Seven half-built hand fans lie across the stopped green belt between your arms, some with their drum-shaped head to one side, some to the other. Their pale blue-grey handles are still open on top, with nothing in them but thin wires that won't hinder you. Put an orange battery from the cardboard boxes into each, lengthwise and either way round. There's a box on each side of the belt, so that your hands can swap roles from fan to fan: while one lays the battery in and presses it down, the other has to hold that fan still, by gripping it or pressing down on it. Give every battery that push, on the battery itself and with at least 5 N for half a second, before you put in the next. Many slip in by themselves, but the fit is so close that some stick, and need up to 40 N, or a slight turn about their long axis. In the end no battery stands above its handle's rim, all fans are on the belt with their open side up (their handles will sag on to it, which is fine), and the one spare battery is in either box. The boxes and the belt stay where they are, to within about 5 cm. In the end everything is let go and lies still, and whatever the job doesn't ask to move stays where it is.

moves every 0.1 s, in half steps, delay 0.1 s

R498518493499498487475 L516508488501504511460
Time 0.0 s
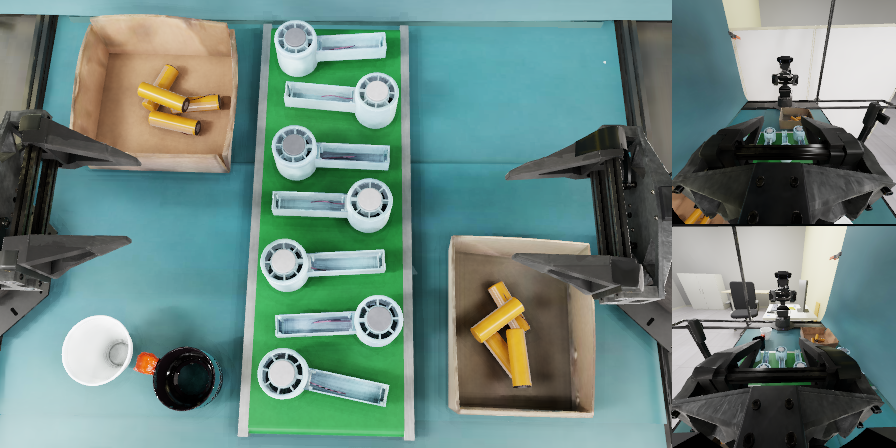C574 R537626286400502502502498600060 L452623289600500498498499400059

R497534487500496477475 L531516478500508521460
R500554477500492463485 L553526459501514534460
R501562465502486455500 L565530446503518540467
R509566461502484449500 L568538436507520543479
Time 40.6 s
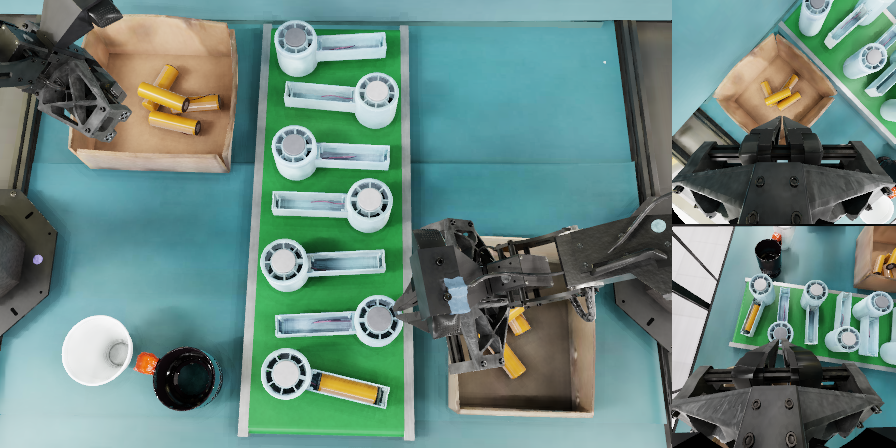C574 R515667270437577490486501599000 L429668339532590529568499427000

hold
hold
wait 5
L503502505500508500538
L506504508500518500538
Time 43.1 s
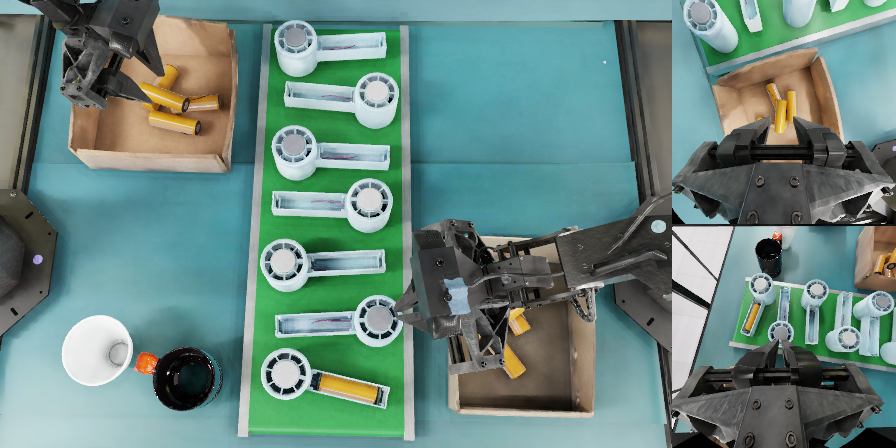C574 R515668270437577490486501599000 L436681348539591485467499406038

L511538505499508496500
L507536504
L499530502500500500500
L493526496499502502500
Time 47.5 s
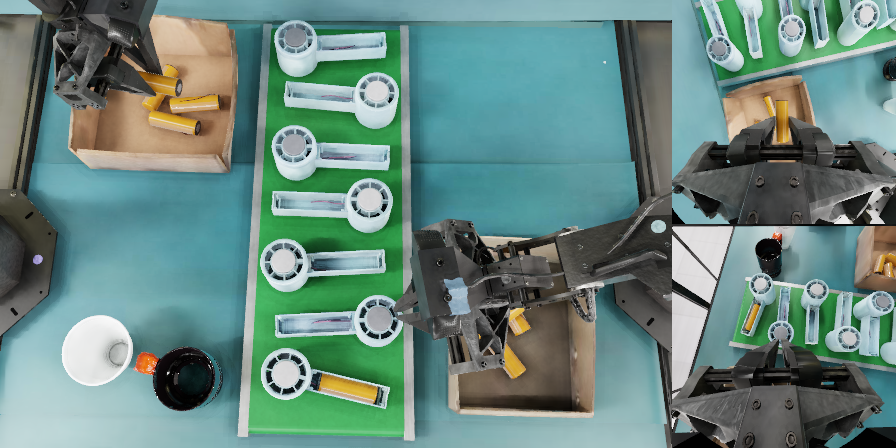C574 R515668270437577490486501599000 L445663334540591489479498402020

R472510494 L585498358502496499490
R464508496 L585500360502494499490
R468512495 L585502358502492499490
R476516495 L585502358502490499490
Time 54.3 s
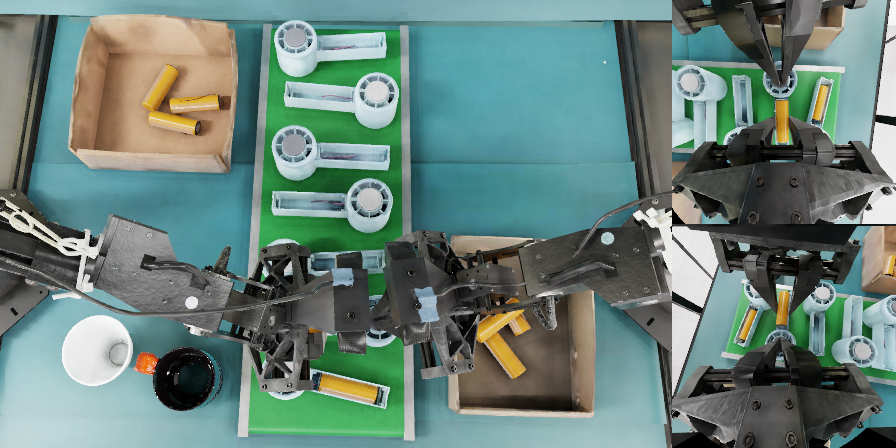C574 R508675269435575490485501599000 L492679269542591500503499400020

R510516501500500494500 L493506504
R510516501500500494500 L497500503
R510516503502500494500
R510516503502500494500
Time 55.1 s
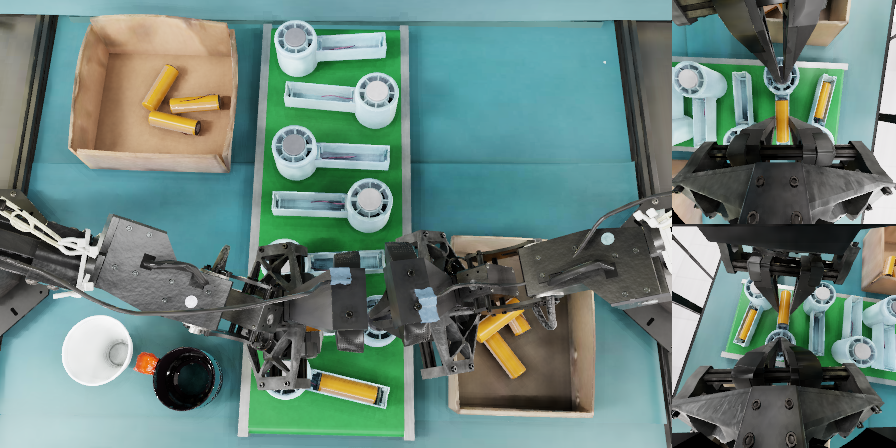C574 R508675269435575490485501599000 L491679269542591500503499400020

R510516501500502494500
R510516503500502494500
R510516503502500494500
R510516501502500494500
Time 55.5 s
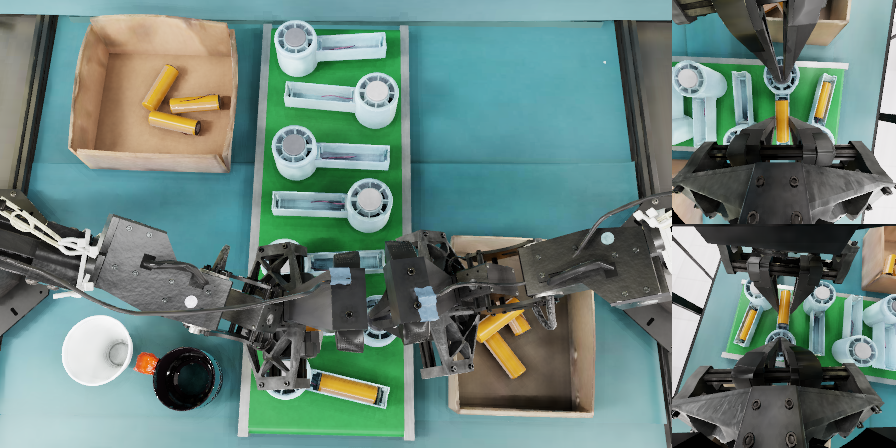C574 R508675269435575490486501599000 L491679269541591500503499400020

R510516501502500494500
R510516503502500494500
R510516503502500494500
R510516503
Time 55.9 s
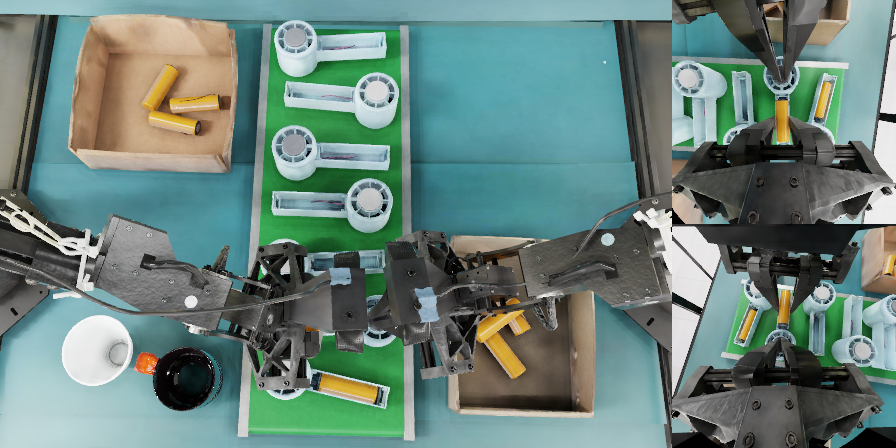C574 R508675269435575490486501599000 L491679269541591500503499400020

R510516503 L502498499501500498514
R510520501500500494500 L505498497501500498509
R510516501 L502498499501500498507
R510518503502500494500
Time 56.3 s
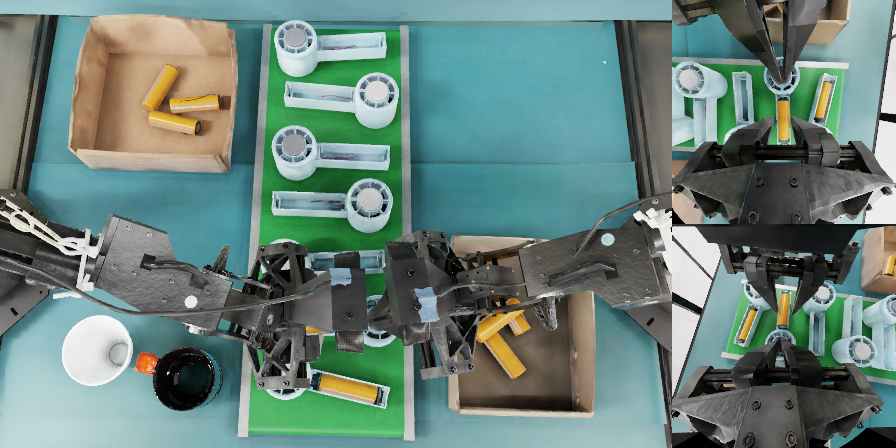C574 R508675269435575490486501599000 L491679269542591501503499400029

R510518503502500494500
R510518503502500494500
R510516503500500494500
R510516503500500494500
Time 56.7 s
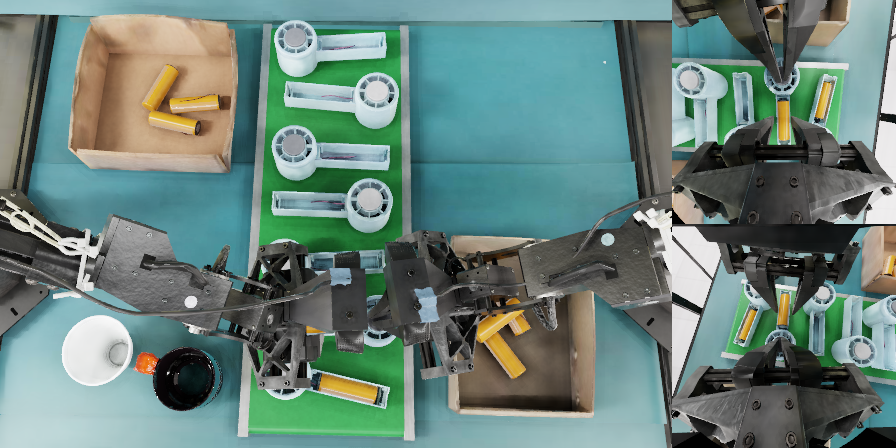C574 R508675269435575490485501599000 L492679269542591501503499400029

R510516501
R510516503
R510516503502500494500
R510518503502500494500
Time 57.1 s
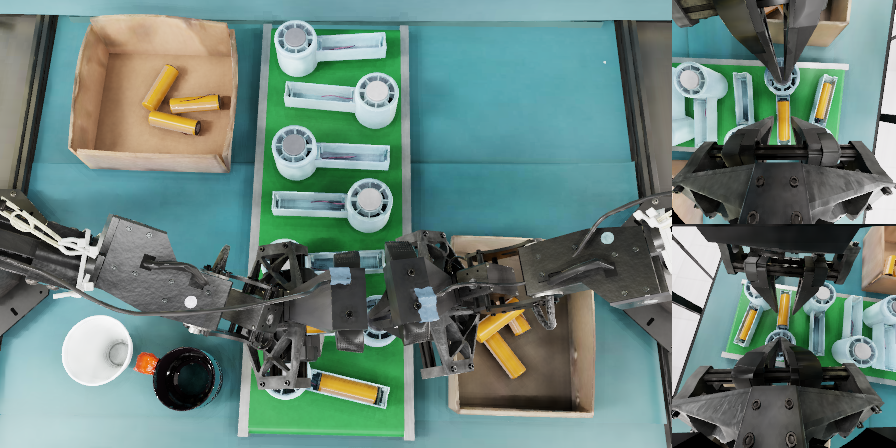C574 R508675269435575489485501599000 L492679270542591501503499400029

R510518503502500494500 L501476498500500500494
R510518501500500494500 L501454496500500500494
R510518501500500494500 L502450494500500500489
R510516501502500494500 L506456493499502498489
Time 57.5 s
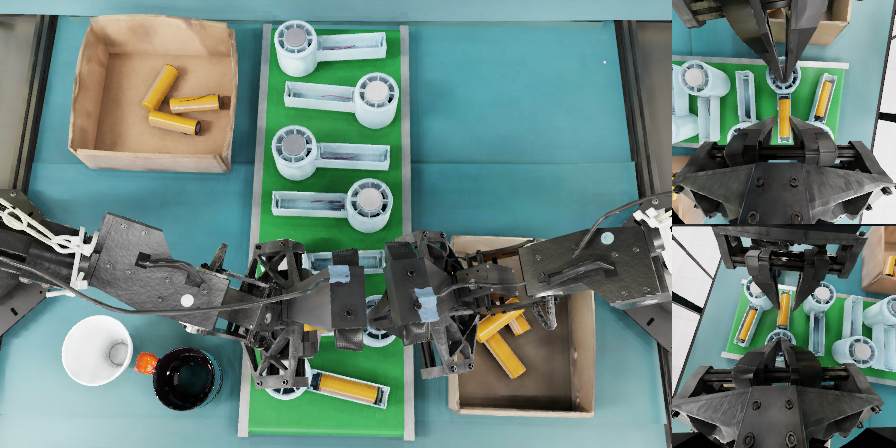C574 R508675269435575489485501599000 L491676270541591502504500400021

R510516503502500494500 L508474494499502498489
R510518501502500494500 L508482494499502496492
R510518503502500494500 L510504494501502496494
R510516501 L509520496499502496495
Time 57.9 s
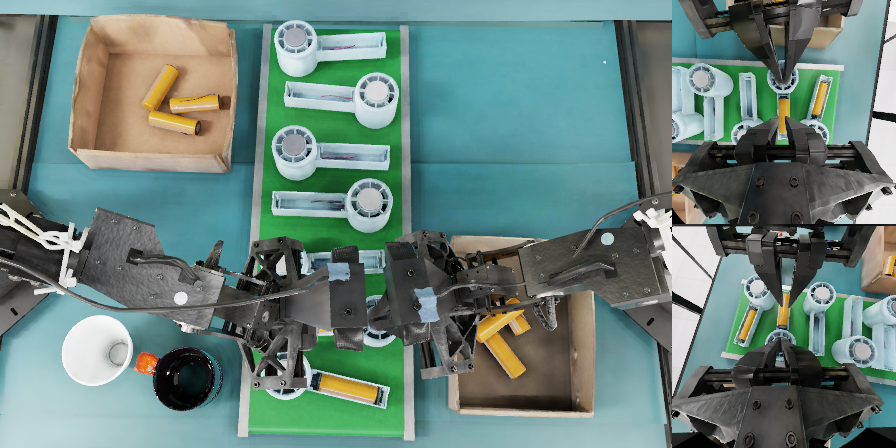C574 R508675269434575490485501599000 L491674269541591501504500400004

R510516501500500494500 L501532496
R510516503500500494500 L496538499
R510518503500500494500 L492540500
R510518501500500494500 L490540499
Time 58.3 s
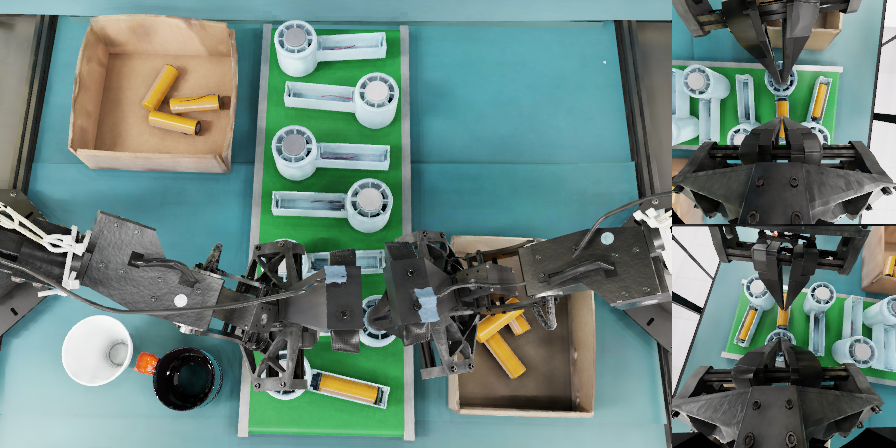C574 R508675269435575489485501599000 L491677269544590500503499400000

R510516503502502494500 L490540499
R510516501502500494500 L488544499
R512516503502500494500 L484550498502500507500
R512518501502500492500 L482554499502500509500
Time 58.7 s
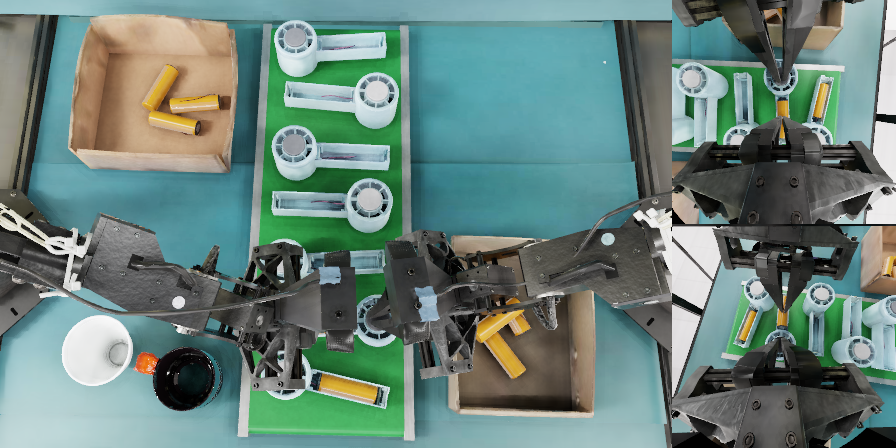C574 R508674269434574490486501599000 L491679269546589500503498400000

R512520501500500492500 L481560503504500509500
R510518501502500494500 L483554501502500509500
R512518501500500494500 L487542501502502507500
R514522502500500492500 L489536503502500507500
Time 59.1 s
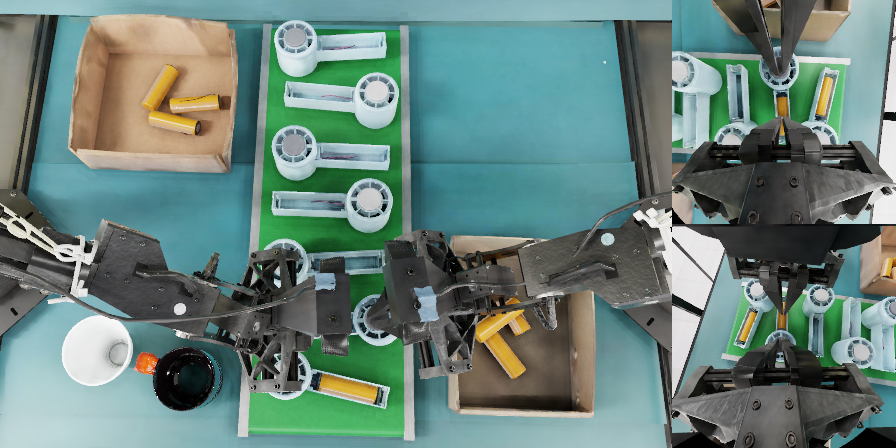C574 R507674269434574490486501599000 L490683269545589500503499400000

R514520502500500492500 L489534503502500509500
R514520502502500492500 L487536503502500509500
R514520502502500492500 L487536503502500509500
R514522502502498492500 L489536503502500509500
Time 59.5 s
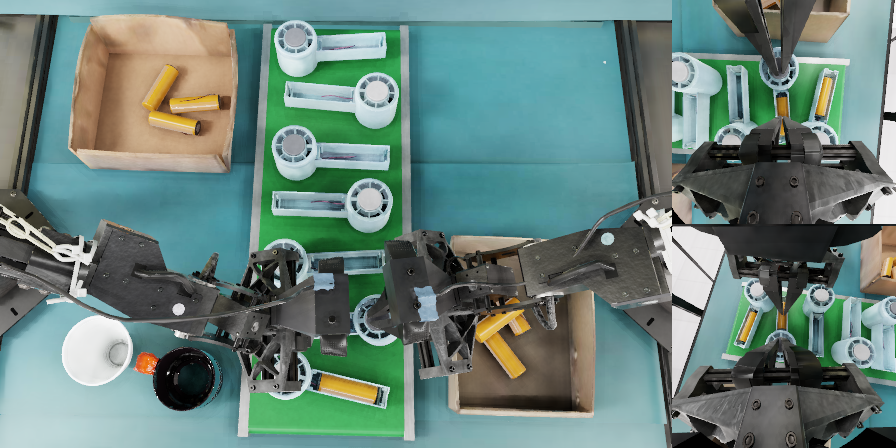C574 R508674269434574490486501599000 L490683268546589500503499400000

R512520501500500492500 L489534503502500509500
R514520502500500492500 L489534503502500509500
R512520503500500492500 L486536504502500509500
R514520502500500492500 L486536504502500509500
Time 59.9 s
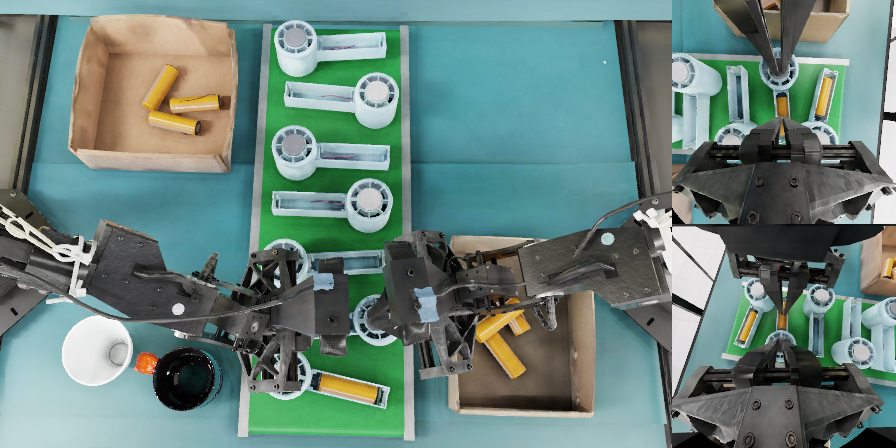C574 R508674269434574489485501599000 L490683268546589500503498400000

R513520504500500492500 L486536504501500511500
R513520504500500492500 L487536503503500511500
R512520503502500492500 L487536503503500511500
R513522504502502492500 L486534504504500509500
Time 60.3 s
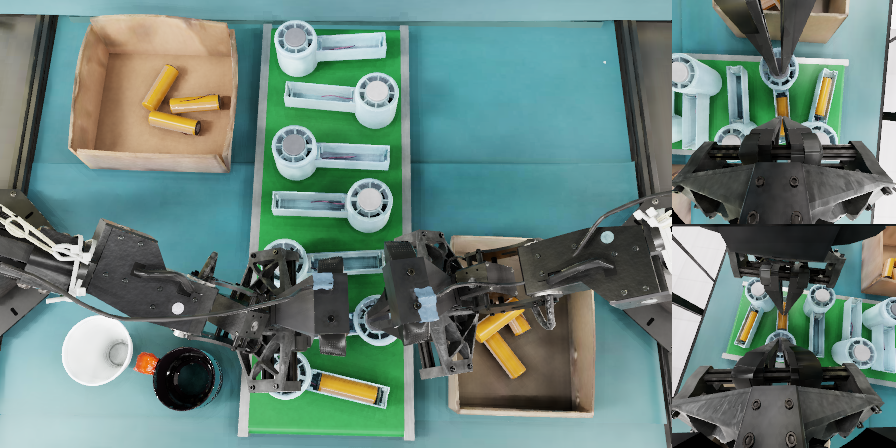C574 R508674269434574490485501599000 L490683268546589500503498400000

R514520502502500492500 L487534503504500509500
R512520501502500492500 L486536504501498511500
R512520501500500492500 L487536503501500511500
R512520501500500492500 L486536504501500511500
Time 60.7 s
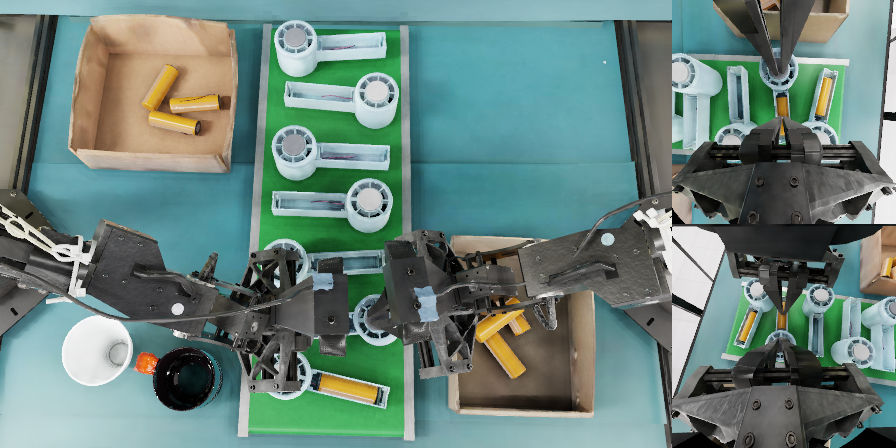C574 R508674269434574490486501599000 L490683269546589500503498400000

R515520500500500492500 L487536503501500511500
R514520502500500492500 L487536503503500511500
R514520502500500492500 L487534503504500509500
R518490501502500486500 L486512504504500509500
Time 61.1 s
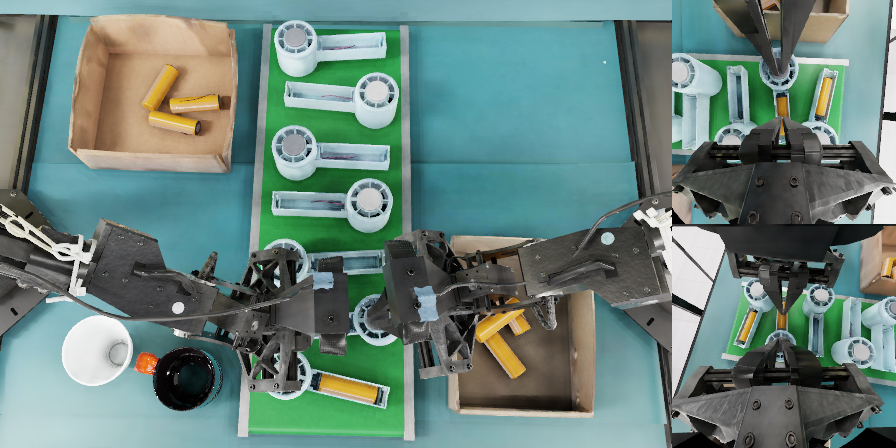C574 R508674269434574490486501599000 L490683269546589500503498400000

R526462503504500478500 L485492502502500509500
R568448511507484469500 L483458501501506502500
R596434514508468471500 L490424497501512490500
R621446521506462472500 L493400504499514481500
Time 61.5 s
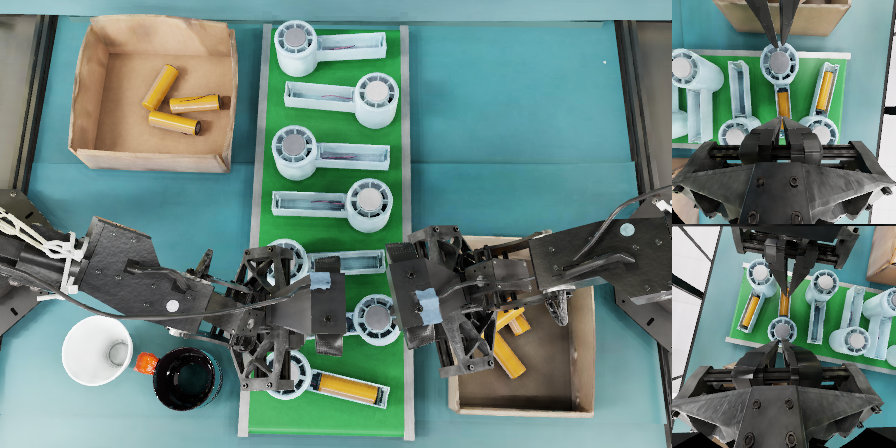C574 R518669270450586488475499597000 L487677269546589499500499400000

R634466527506462471500 L486400513499512481500
R644486528506460479500 L470428539499506481500
R646492526503458488500 L459456565497498482500
R619518519499470496500 L452478584495492482500
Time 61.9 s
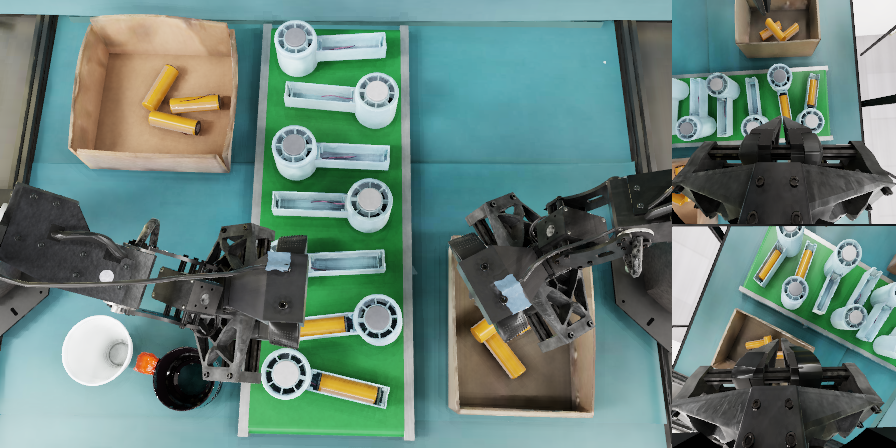C574 R545664275465591480448499585000 L482663275557582496494499400000

R592544513497482497500 L450486590495488480500
R552554500497490495500 L462510570497490482500
R523550492497496495500 L474534549497494487500
R507530491 L489542526502500494500
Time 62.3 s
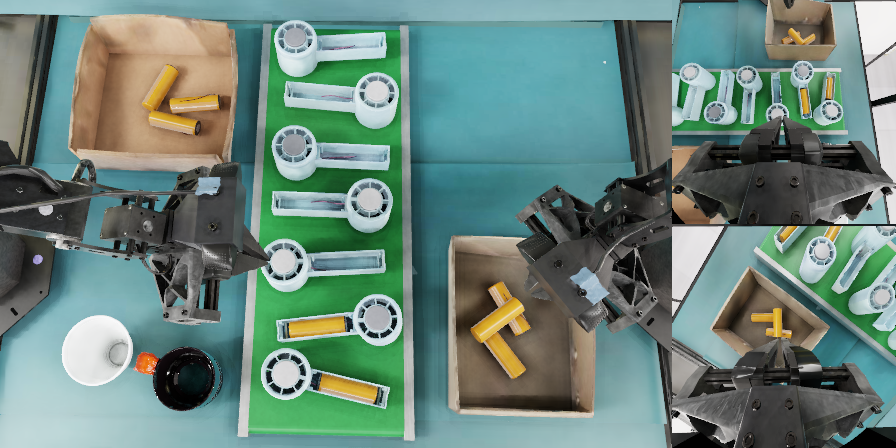C574 R553671276467592477443500582000 L476663286565576497498497400000

R505518491 L496540515
R504508493 L502528507
R504506495 L501524504
R502506494 L501520504
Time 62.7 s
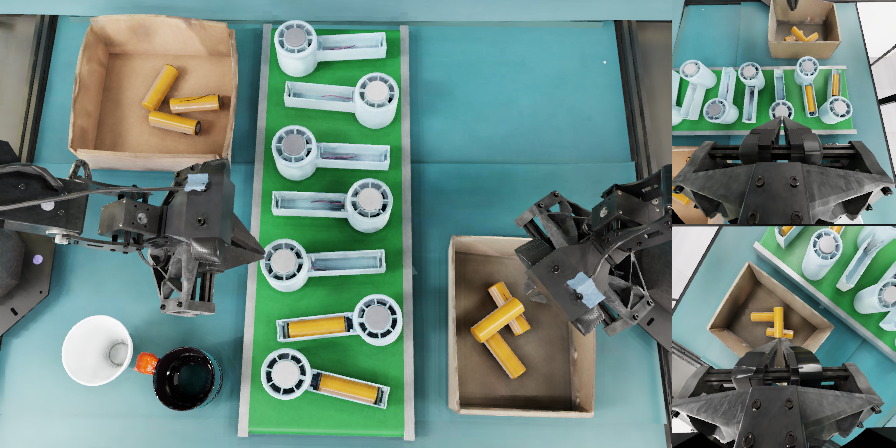C574 R554673276467592477443500582000 L475666287567574497498498400000

R502506494 L501516504
R504506495 L501518504503500505500
R504504495 L501518504
R502504494 L501516504
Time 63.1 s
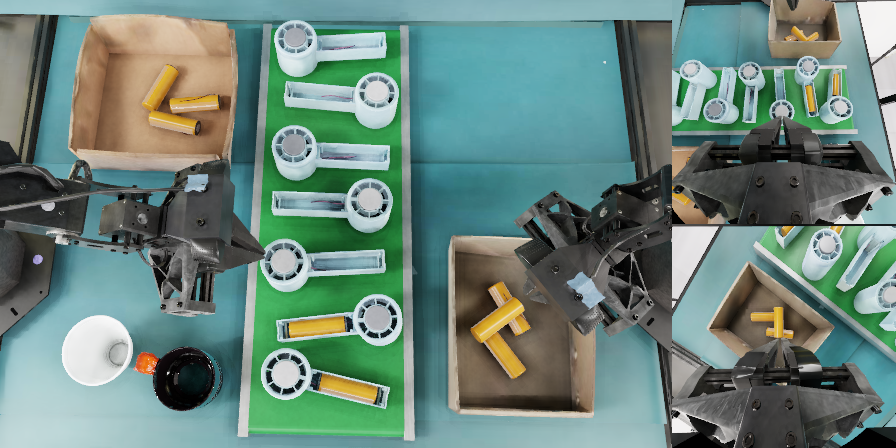C574 R554673276467592477443500582000 L475666287567574498497499400000

R502504494 L501518504
R502504494 L501518502
R502504494 L501516502
R501504496 L499516502
R501504496 L501516502
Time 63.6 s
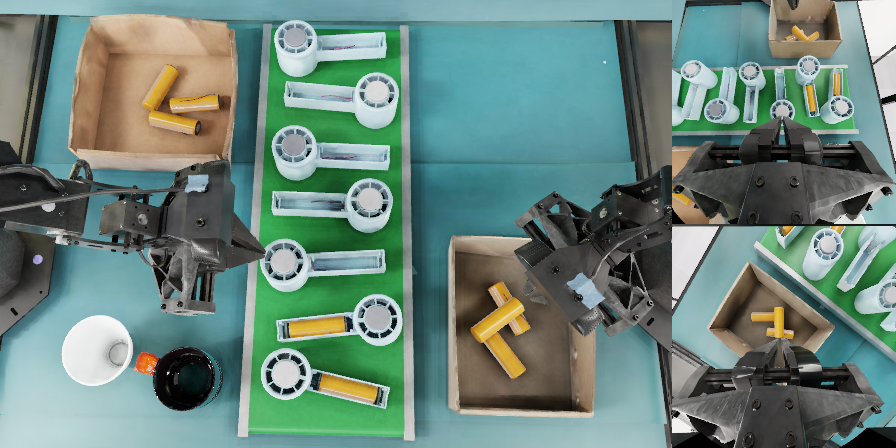C574 R554673276468592477443501582000 L475666287567574498497499400000

L501516504
L501514502
L501516502
L501516502
L501516502
L501516502
L501516502
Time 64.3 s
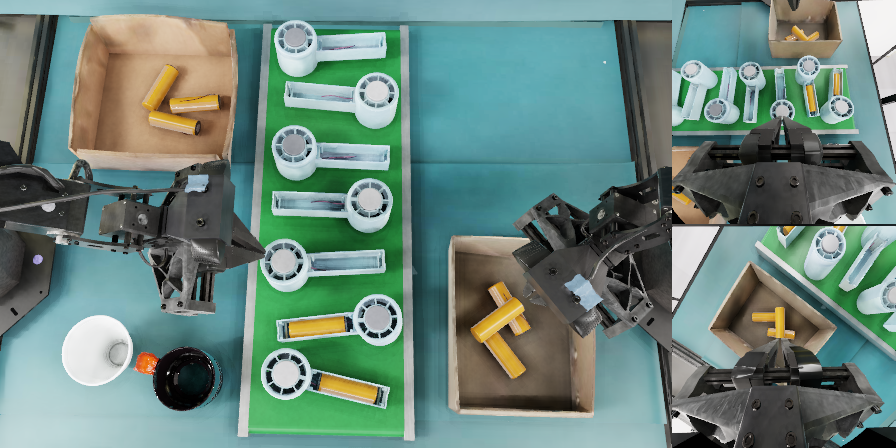C574 R554673275468592476442502582000 L475667287567575498497499400000

L501512502
L501510502
L501508502
L501510502
L501508502
L501510502
R488506490500498500538 L501510502
R473512478500496500538 L501510502
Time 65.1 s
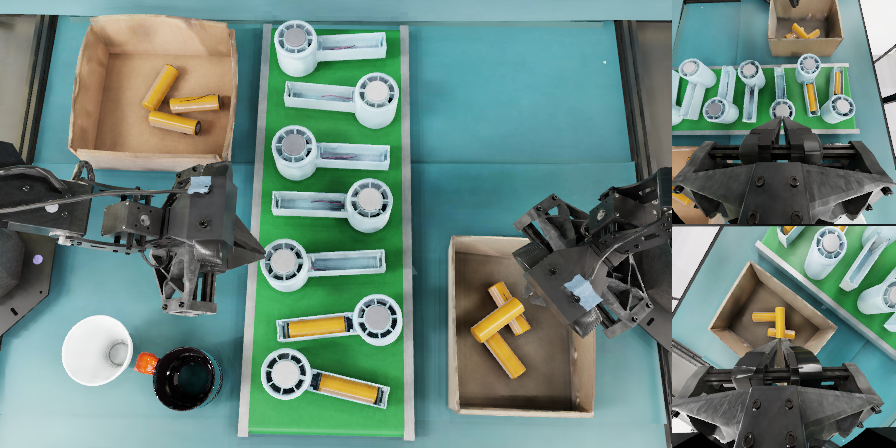C574 R554674275469592476442501581011 L475667287566575498497499400000

R462532471500498500526 L501510504
R453544468499502502507 L501508502
R464544482 L501506502
R479540492 L501504502
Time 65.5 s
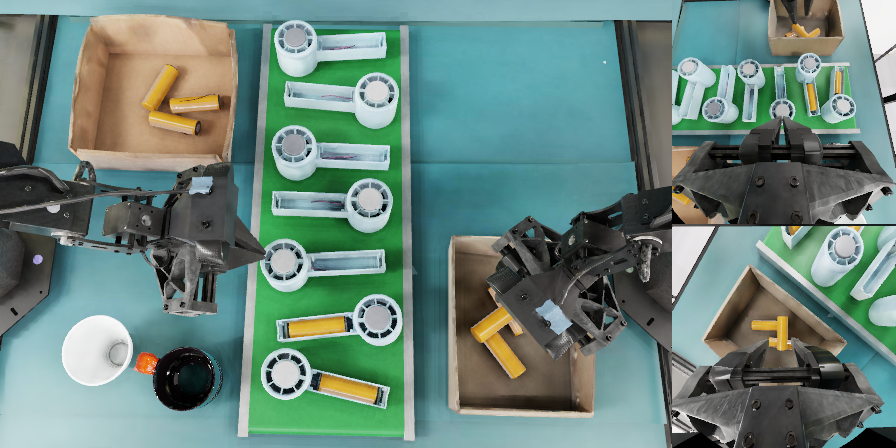C574 R548681270470592476441502581036 L475667287566575498497499400000

R492534500 L501504502
R498534501 L501504502
R498526501 L501504502
R500522500 L501504502
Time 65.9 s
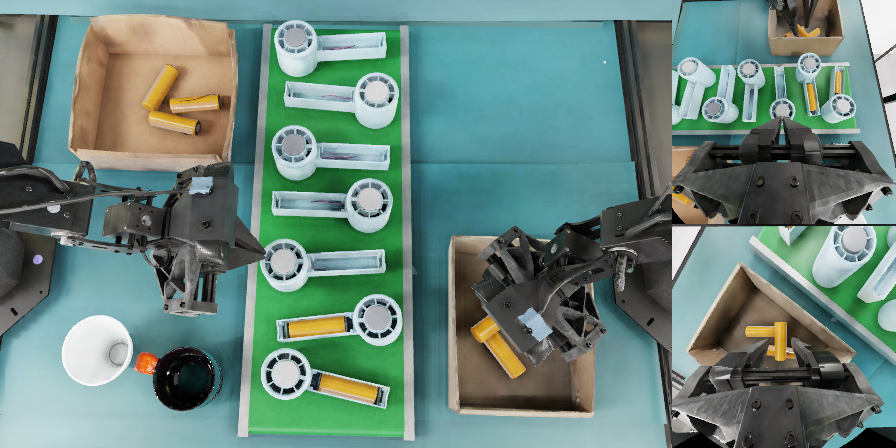C574 R547687270469592476441502581036 L475667287566575498497499400000

R502512501 L501504502
R502504501 L501504502
L501504502
hold
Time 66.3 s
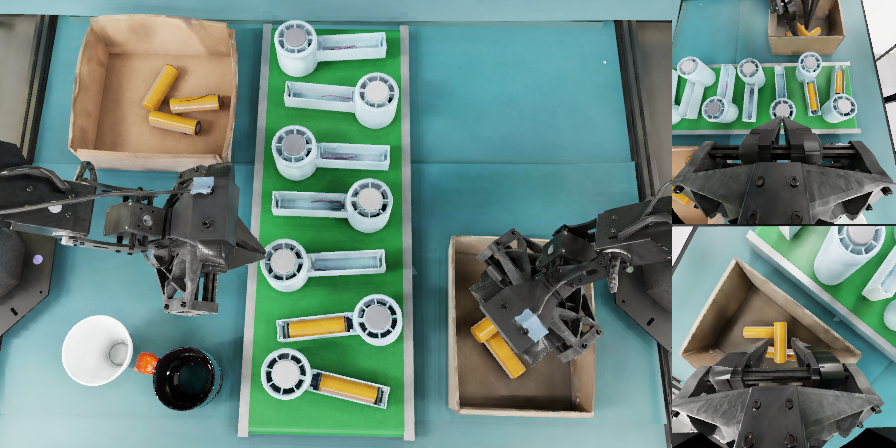C574 R547689270469592476442502581036 L475668287566575498498499400000

hold
hold
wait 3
R498500501500500500463
R498498501499500502463
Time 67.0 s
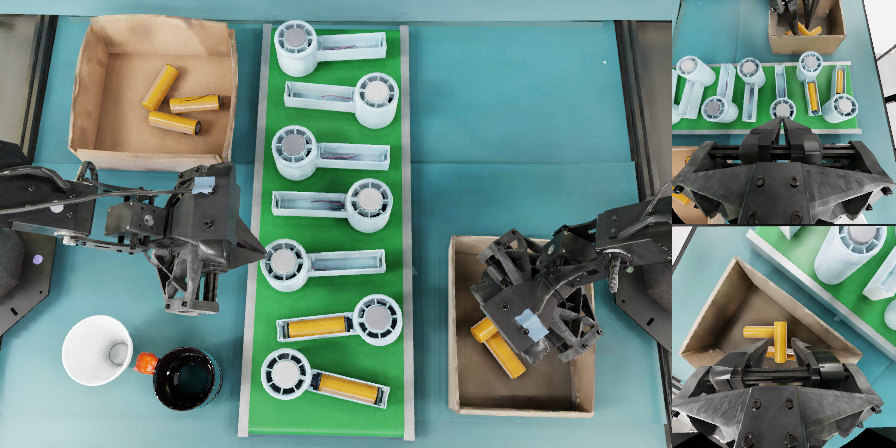C574 R547689270469592476442502581024 L475668287566575498498499400000

R500500500500500500476
R499500502500500500480
R499500502500500500480
R499500502500500500480
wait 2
R499472502 L509502498
R499446502 L517506499
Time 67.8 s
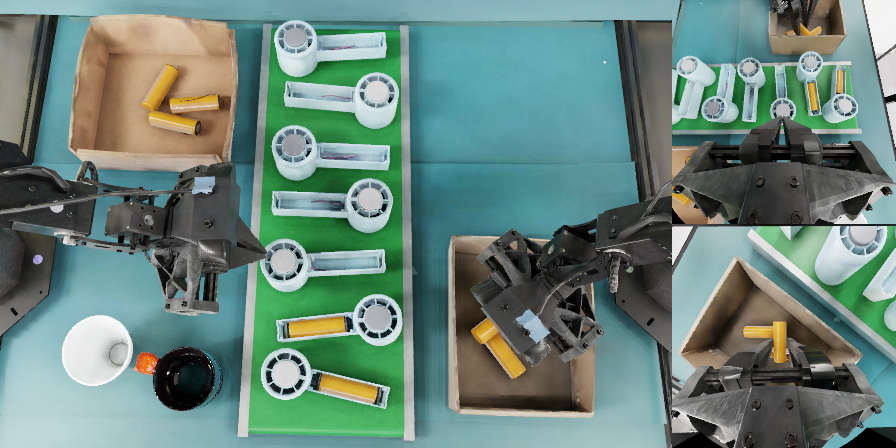C574 R548688270470592476441502581021 L475668287565576498498499400000

R491394502499504502490 L527508499
R486360504499506504490 L534512499
R444370522501526504490 L528520497
R406398540501544504490 L521524498
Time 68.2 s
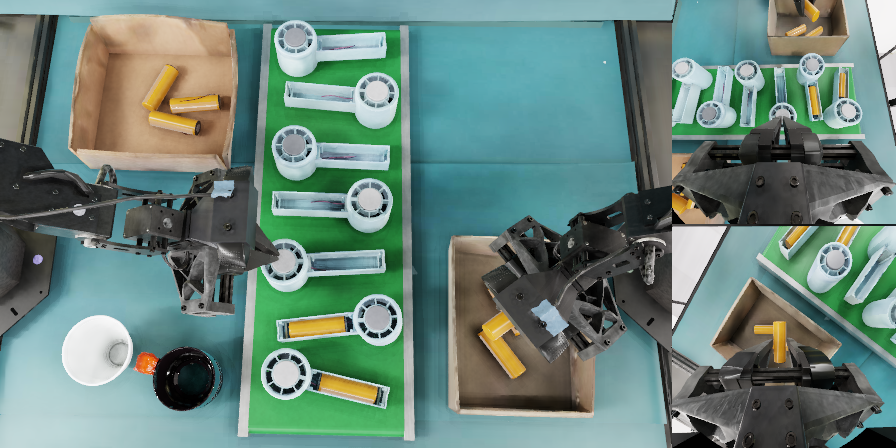C574 R546670270469592477446503584021 L480671287565576498498499400000

R371438560503554505490 L511522497
R355466572503556505490 L505518497
R347480580505556505490 L500518500
R346484582505554505490 L496522499
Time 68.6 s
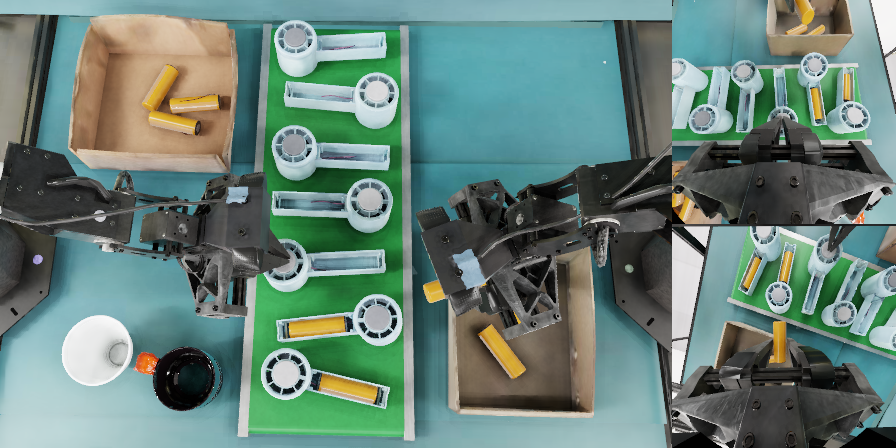C574 R524664280464593490477502597021 L482674287566575498497500400000

R378504564504538507490 L492522498
R413522544504522507490 L492520500
R451528518500508506490 L488520499
R471522498498502506490 L488518499
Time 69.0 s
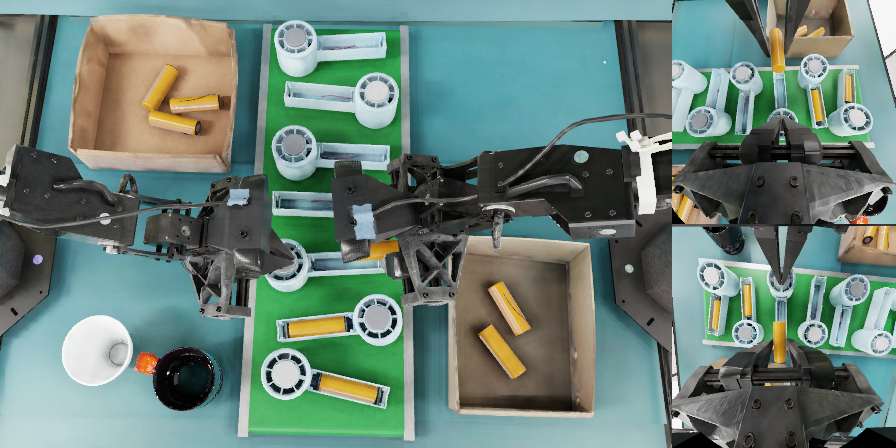C574 R509669288462593498494500600021 L483675287568573498497500400000

R483506495496502505490 L486520498498500508500
R490496497 L486520498498500508500
R494492498 L485520500498498508500
R494490500 L486518498500498506500
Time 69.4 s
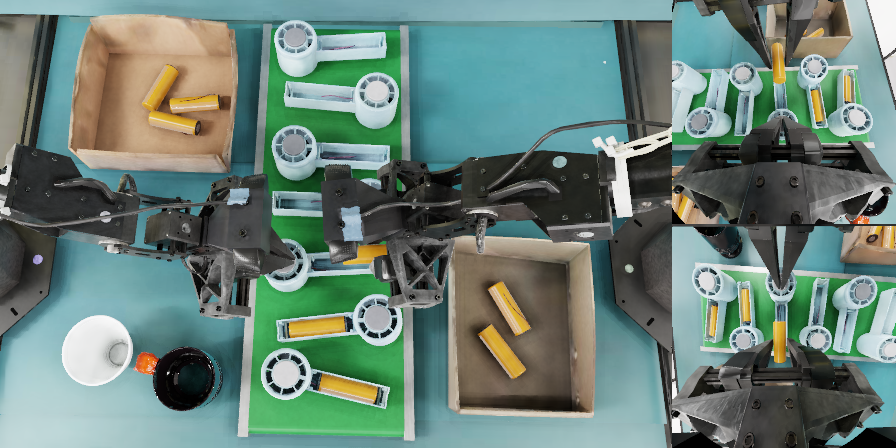C574 R507671287461592496495502600021 L483675287568573498497499400000

R494490500 L485518500500500506500
R494490500 L486520498500502506500
R494490500 L485520500500500506500
R494490500 L486520498500498508500
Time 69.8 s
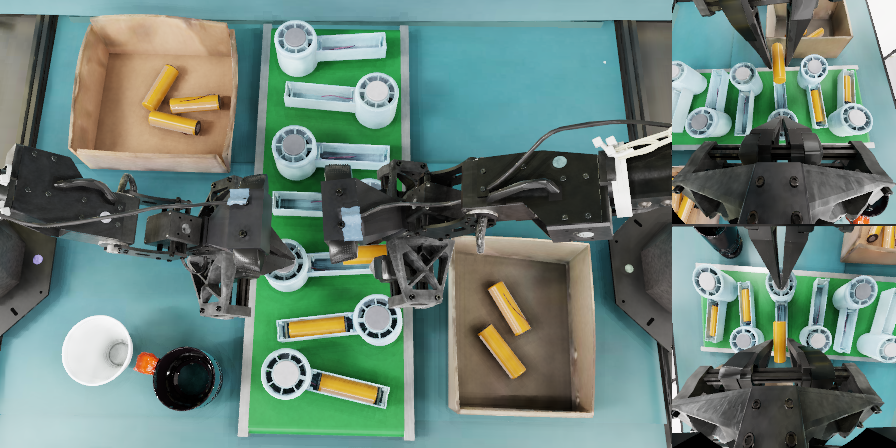C574 R507671287461592496495502600021 L483675287568573498497499400000

R496492501 L485520500500500508500
R494492500 L486520498500500506500
R496492501 L485518500500500506500
R496492501 L486520498500500506500
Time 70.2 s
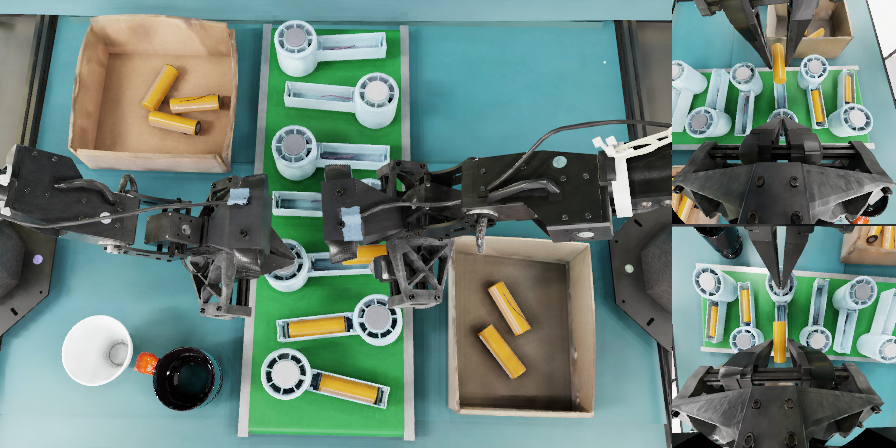C574 R507671288461592496495502600021 L483675287568573498498499400000

R496492501 L484520498500500508500
R496492501 L485520500500500508500
R496492501 L485518500500500506500
R496494501 L486518498500500506500
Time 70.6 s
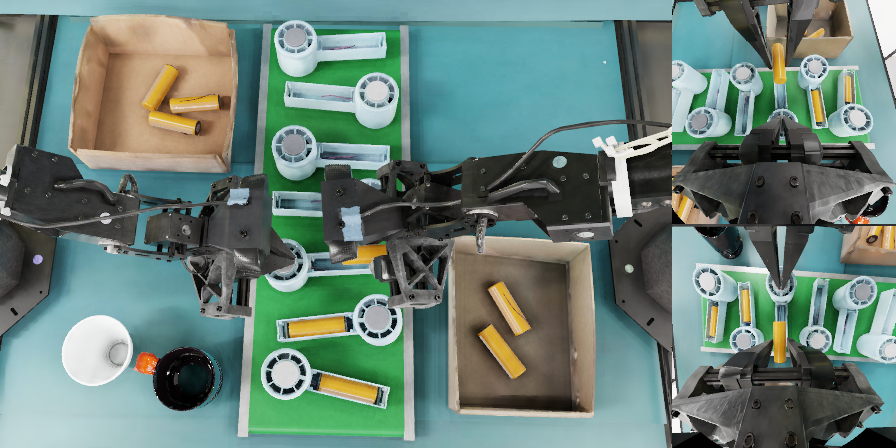C574 R507671288461592496495502600021 L483675287568573498497500400000

R496494501 L486520498500500508500
R496494501 L485520500500500508500
L485520500500500508500
R498496499 L484520498498500508500
